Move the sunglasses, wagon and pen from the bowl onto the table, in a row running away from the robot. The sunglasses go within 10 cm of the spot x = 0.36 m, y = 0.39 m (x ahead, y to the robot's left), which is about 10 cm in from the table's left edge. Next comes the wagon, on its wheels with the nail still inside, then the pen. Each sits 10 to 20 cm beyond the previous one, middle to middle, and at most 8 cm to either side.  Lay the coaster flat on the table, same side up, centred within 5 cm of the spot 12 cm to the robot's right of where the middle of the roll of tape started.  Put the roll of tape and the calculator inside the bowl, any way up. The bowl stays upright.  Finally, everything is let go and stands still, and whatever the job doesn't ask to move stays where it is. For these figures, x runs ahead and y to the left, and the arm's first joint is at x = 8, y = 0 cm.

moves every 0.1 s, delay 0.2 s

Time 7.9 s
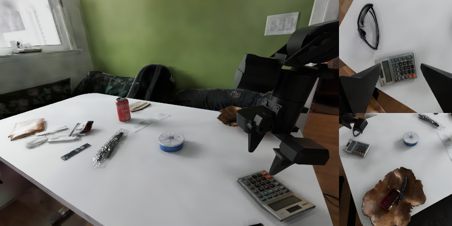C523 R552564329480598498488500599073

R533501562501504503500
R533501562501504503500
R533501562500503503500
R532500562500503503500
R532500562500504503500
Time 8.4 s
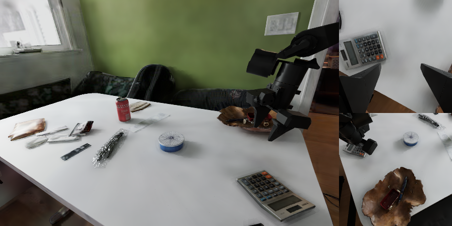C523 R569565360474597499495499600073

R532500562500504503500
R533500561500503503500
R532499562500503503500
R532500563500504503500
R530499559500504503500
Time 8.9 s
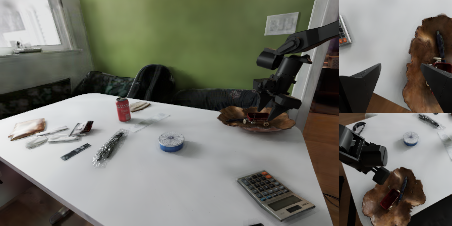C523 R586565391469595501502500600073

R529499554500503502500
R520499539500502502500
R514500527
R506501512
R502499504
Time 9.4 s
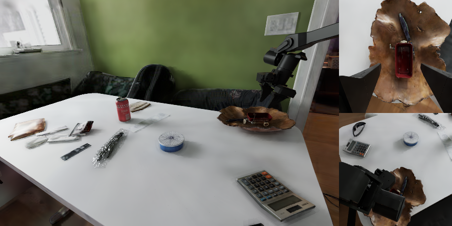C523 R600565416465594502507500600073

hold
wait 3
R496513502
R493526505
R490536504
R491539503
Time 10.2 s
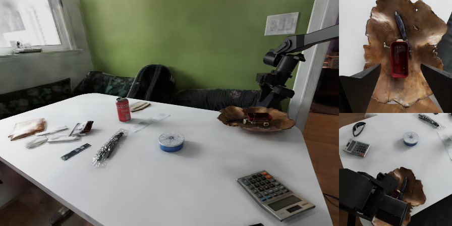C523 R600568419465594502507500600073

R494531502
R496521501
R499509501501500500468
R499504500500500500468
R500501501500500500481
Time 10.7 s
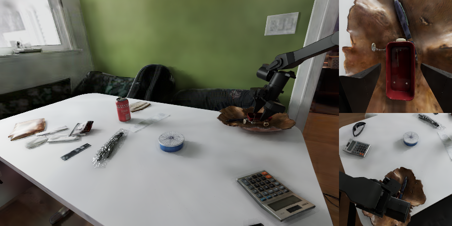C523 R597582419465594502507500600067

hold
hold
R500500500500500500495
R500488500500500500506
R500477500
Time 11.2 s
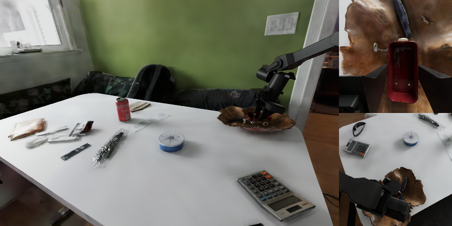C523 R597583419465594502507500600046

R500462499
R499453496
R492460488
R486470480500499500500
R473488467500497500500
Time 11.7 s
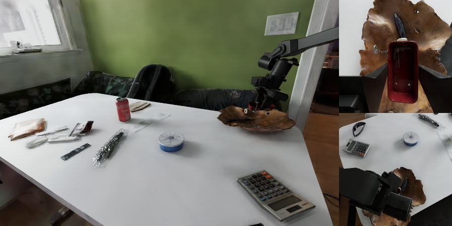C523 R596568419465594502507500600047

R467498459500496500500
R460504451500496500500
R458504449500496500500
R458504448500496500500
R458504448499496500500
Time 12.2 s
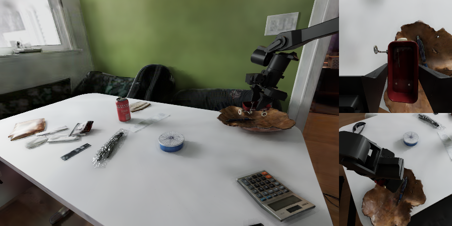C523 R581563400465594500501500600047

R457504447499496500500
R458503448500497501500
R458503447500496501500
R458503448500496500500
R458503448500496500500
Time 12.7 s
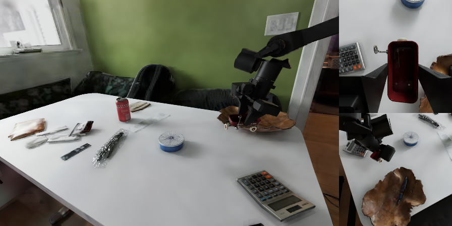C523 R558565374464593498495500600047

R457502448500496500500
R457503448499496500500
R457502449500497501500
R457502448500497501500
R457502448500496500500
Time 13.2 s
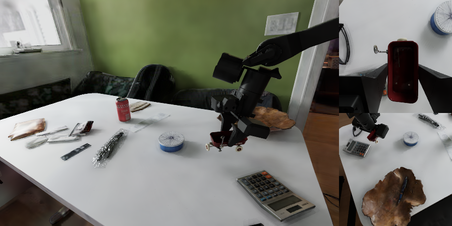C523 R537566348465593495487501599047

R460505453500496500500
R464509457499496500500
R471519471
R476528480
R482533491
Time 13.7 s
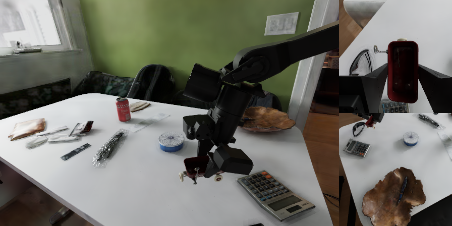C523 R516570325465593492481501598047

R485533494
R492524498
R497517500
R499507500501500500518
R500503500501500500518
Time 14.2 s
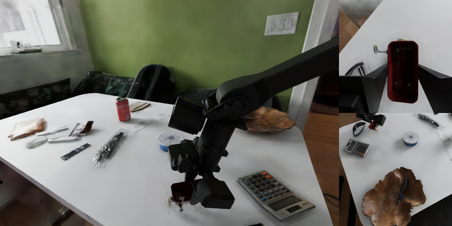C523 R509584322465593492481501598047

R500500500500500500512
hold
hold
hold
hold
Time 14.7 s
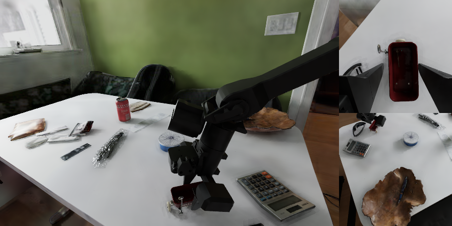C523 R509585322465593493481500598063

R504489500
R509478501
R515462504
R519452505
R523459515
R524470524501499500500
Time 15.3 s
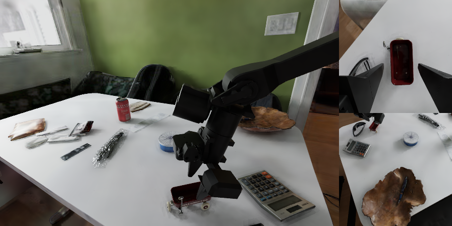C523 R513575322465593493481501598063

R529488540502499500496
R533498550502498501500
R536504556502498501493
R536504558502498501500
R536503558502498501495
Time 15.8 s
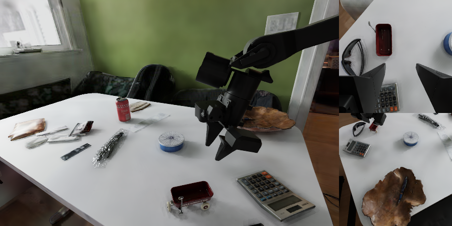C523 R527565340464593494480499598056

R537504558502498501495
R537504559502498501500
R536504559502498501500
R536503559502497501495
R537504559502498500495
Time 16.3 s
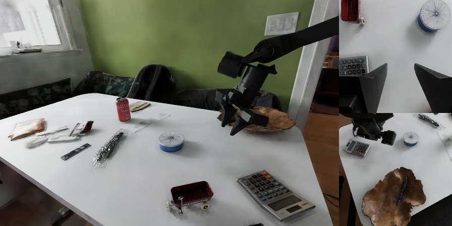C523 R546566369463593495477496597049

R536502559502498500492
R536503559502498500500
R536502559502497501495
R537502559502498501495
R535502555502498501500
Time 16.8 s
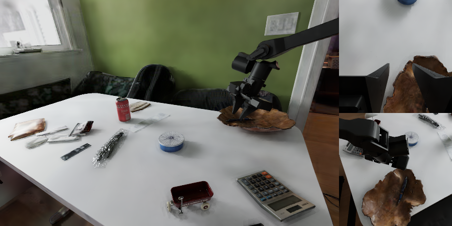C523 R565568398462592496473493596039

R531502551
R523502537
R516502526501499500500
R506501511
R502500504
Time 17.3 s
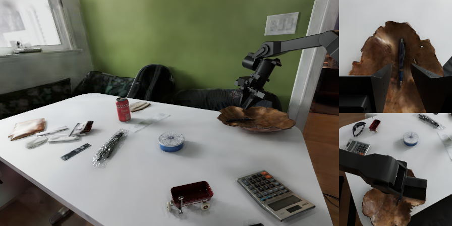C523 R580569421461592497471491595035

hold
hold
hold
hold
R497513501502500501500
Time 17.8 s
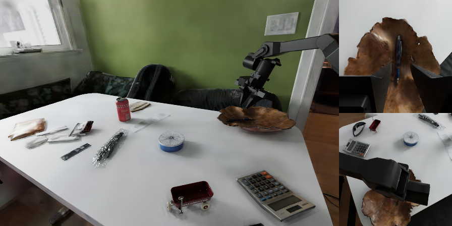C523 R581569423461592497470490595035

R496527503505501502500
R493537503504501501500
R493538502
R494528502
R496521501
R498509501501500501472
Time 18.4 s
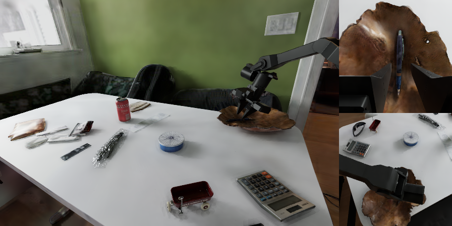C523 R579583424459591502471485595035

R499504500500500500472
R501501500500500500484
hold
hold
hold
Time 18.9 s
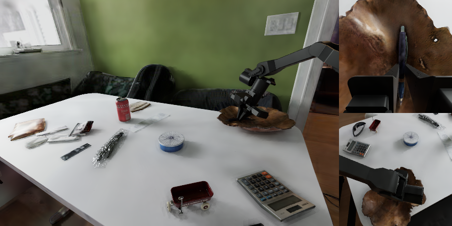C523 R578587424459591502471485594008

hold
R500487500500500500495
R500475500500500500495
R499460498500500500495
R498451496500500500506
R489459487
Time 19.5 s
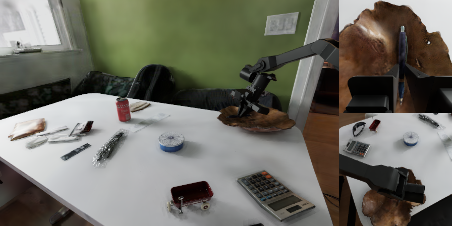C523 R578581424459591502471485595008

R481472480500500501500
R468490468499501501500
R459499460498502502500
R452505453498502502500
R450506451498502502500
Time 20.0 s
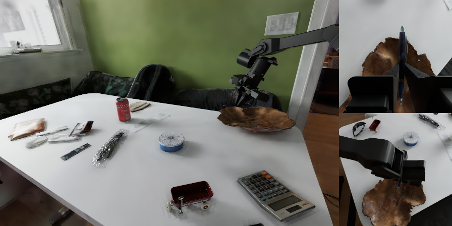C523 R568566415458591502472485595008

R449505451498502502500
R449505451498501502500
R450504451497501501500
R450504451498502501500
R450504451498502502500
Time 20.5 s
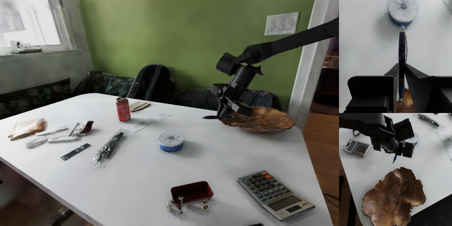C523 R542568391455590500475487596008

R449505451498502502500
R449504451497502502500
R449503451
R449504450498502501500
R449504451498502502500
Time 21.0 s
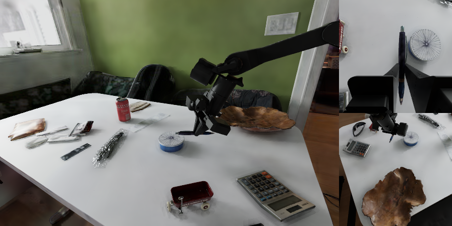C523 R517570367453588499478490597008

R456510460498502502500
R463516468
R472528482
R477536489
R486532496
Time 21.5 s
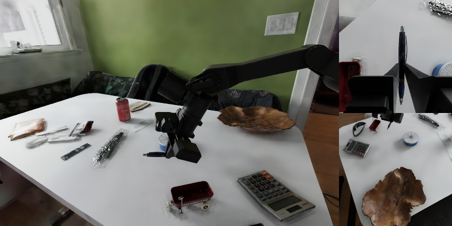C523 R494576347451587498480491598008

R491524498
R496516500
R498513500
R500509500499500500518
R500504500499500500518
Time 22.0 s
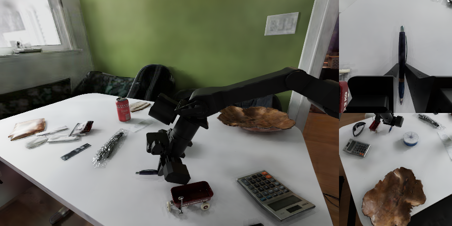C523 R489589345451587498480491598008

R500501500500500500513
hold
hold
hold
hold
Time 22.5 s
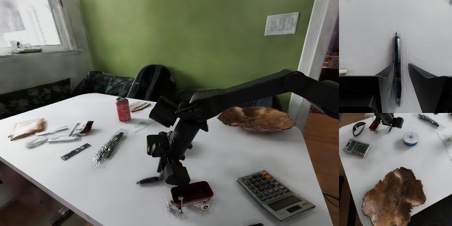C523 R489590345451587498480492598026

R504490501
R508478501
R514460501
R519450501
R527458494502493498500
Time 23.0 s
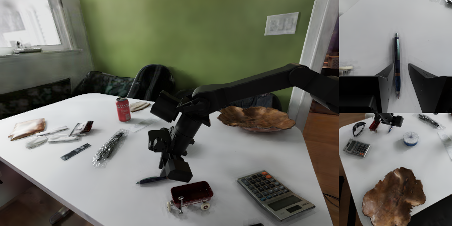C523 R491584345451587498481492598026

R533469490504487497500
R542489481507476494509
R549501474509469493509
R553507470510466492513
R555507469510465492506
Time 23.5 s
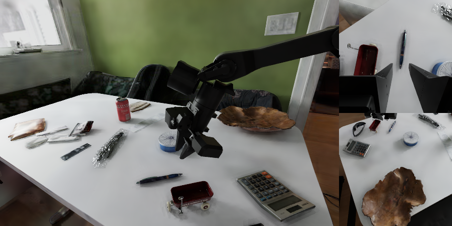C523 R507569340457590493459488590033

R554506470510465493512
R555507471510465492508
R555507471510465492512
R555507471510465492507
R555507471510465492512
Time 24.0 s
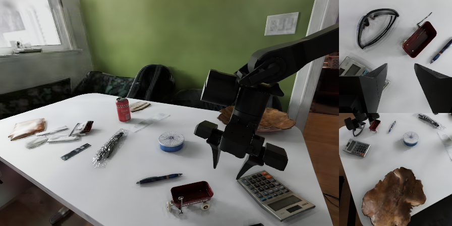C523 R534572323477596487413486547050

R555506472510465492507
R551505473509467493510
R547505475508470494506
R535504482506477495507
R524502488505484497500
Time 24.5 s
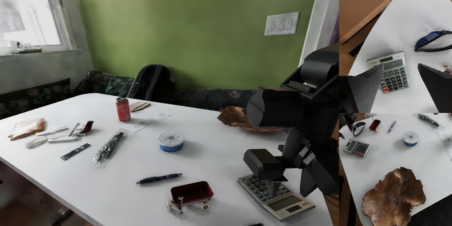C523 R561574308496600494401496488065

R510500495503493499500
R504500498
hold
hold
hold
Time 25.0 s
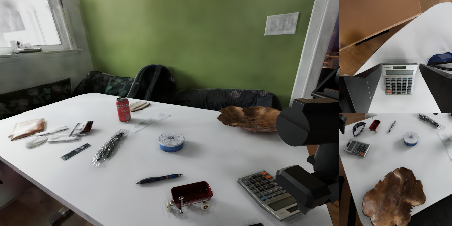C523 R569575303501600500405501470068

R498511502
R497521503
R498530504
R498531502
R498529501
R499526501
R499515508500495500500
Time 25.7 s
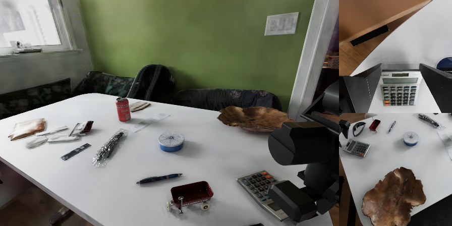C523 R568586305501600500404500470068

R500506515500491500500
R501501526500482500500
R504501532501474499500
R501500535501470500500
R499500534501470500500
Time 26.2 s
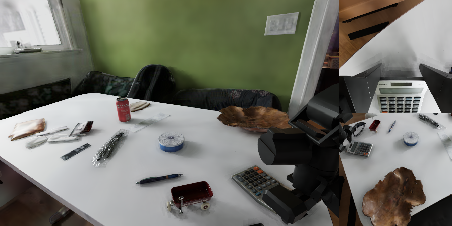C523 R569592312501600499411501455068

R494499534501470500500
R491500534502470500500
R490499528501475500500
R491500521501479500500
R495500511500489500500
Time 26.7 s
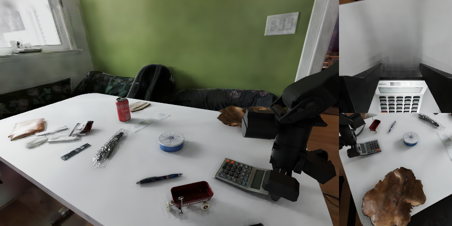C523 R567592328501600500445501416068

R498500504500496500500
hold
hold
hold
R502489499
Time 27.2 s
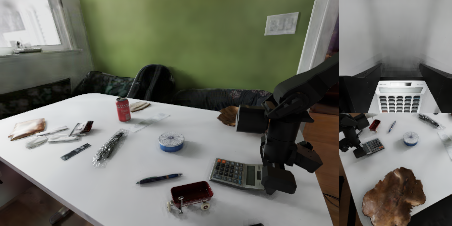C523 R566592332501600501457501410068

R505478498
R504468498499503502500
R502465499498507504500
R500475499496516511500
R500485498494524516500
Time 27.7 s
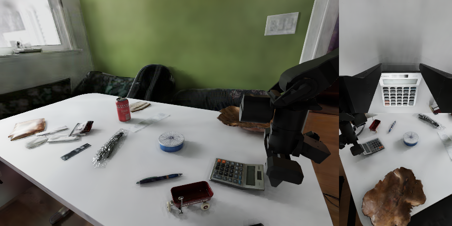C523 R567583332500600500455500411068

R500491499492530519505
R500491500492531520505
R500491499491531520505
R500491499491531520500
R500490500492531520500
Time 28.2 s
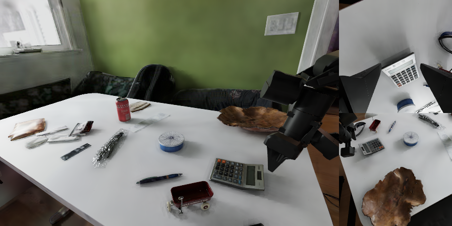C523 R566575332470595497424475440072

R500490500492531520500
R501491500492531520500
R501490501491532521500
R501490501491531520505
R501490501492530520505
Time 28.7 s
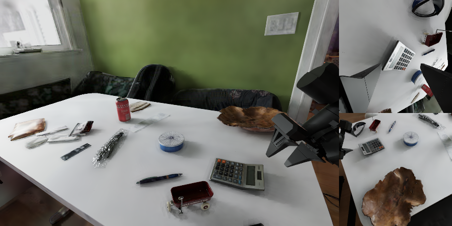C523 R565569332440579511420441489072

R501496500493524516500
R501502500494519512500
R501512500497509506500
R502519500499503502500
R502514500
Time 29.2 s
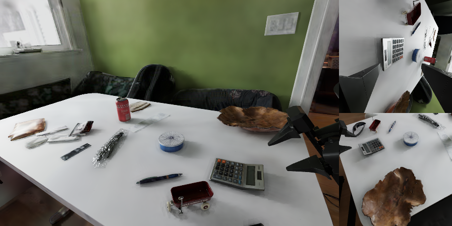C523 R565567333429563532443423527076

R501505499
hold
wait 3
R493511504
R486521507
R481524510501499500500
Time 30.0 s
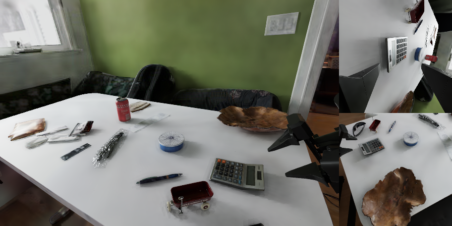C523 R565572334429563532443422527076

R479522510
R480515510
R481507509
R482503508
R482501508
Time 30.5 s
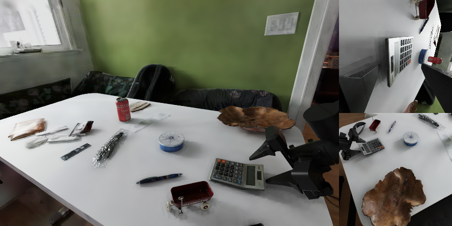C523 R557581338429563532443422527076

R490494505501500503479
R498489501502500505479
R501487500503500506466
R500486500503500507487
R499487501503500507466
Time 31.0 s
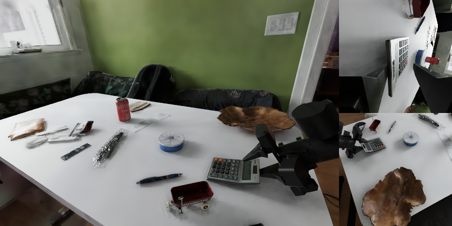C523 R552580340427559533446420526045

R499486501503500507486
R499490500502500504479
R500495500501500501492
R500498501501500500492
R499498501500500500492
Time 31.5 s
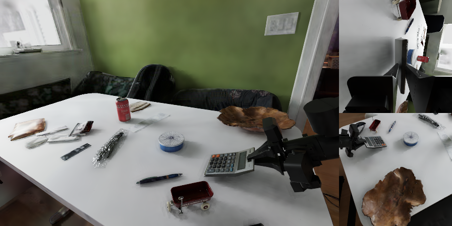C523 R551574340421551535454414522009

R499498501
R499498500
hold
hold
hold
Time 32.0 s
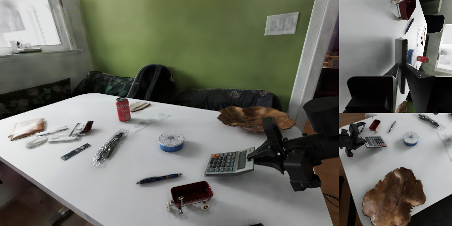C523 R551574340422551535453414522009

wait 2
R500488500
R500477500
R502463503
R506456506
R515463517501506500492
R522474526502512499492
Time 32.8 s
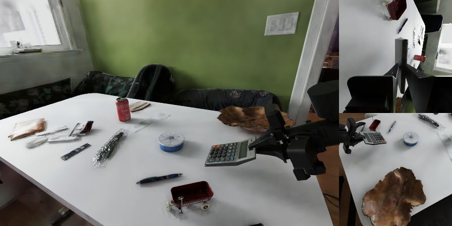C523 R552563341422551535454414522009

R533489540502518497492
R539496549502520497492
R543501555503521497492
R544502555503522497492
R544502555503522497492
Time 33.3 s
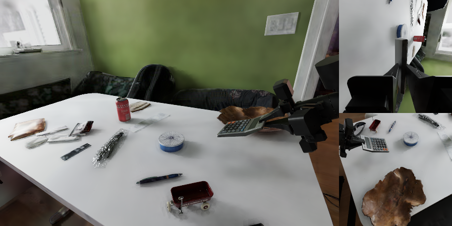C523 R566554359435552555457415531009

R544501555502522497492
R544500555502521497492
R544501554502521497492
R542500552503520497492
R540500549503520497492
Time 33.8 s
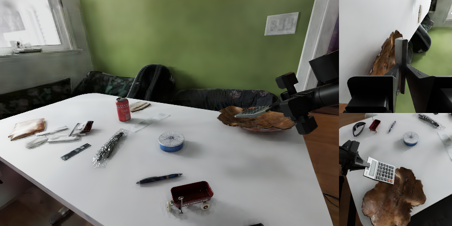C523 R589555387462552576467415541009

R530507538502516498492
R523514528501512499492
R511526515500506499492
R505533507
R500528502
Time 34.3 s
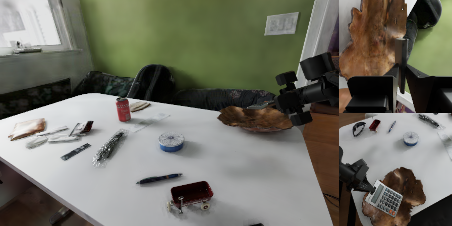C523 R606559406487550585475415546009

R500519500
R500509500
R500504499
hold
hold
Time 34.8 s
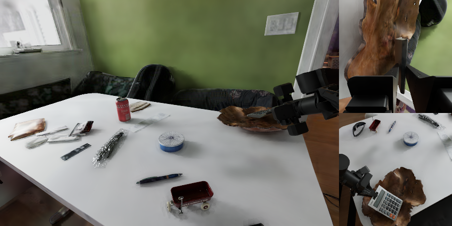C523 R606568407488551585475415547009

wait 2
R500503500499499500514
R500506500499500501511
R501511500494501502519
R500514500490500503500
R500514500488500504512
R499514500487500504509
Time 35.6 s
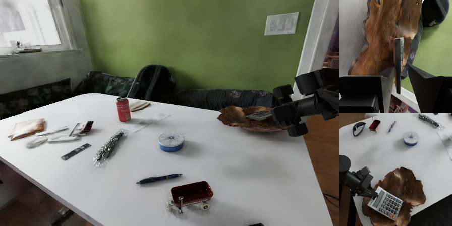C523 R607571407487554583477417551025

R500514500487501504514
R500514500487501504508
R501507494492501503506
R503499488497500502500
R504496484
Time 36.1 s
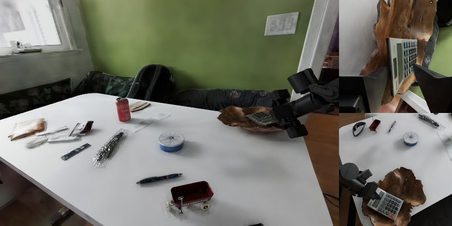C523 R607578407483569570483428567044

R504495485
R502498491
R501500497
hold
hold
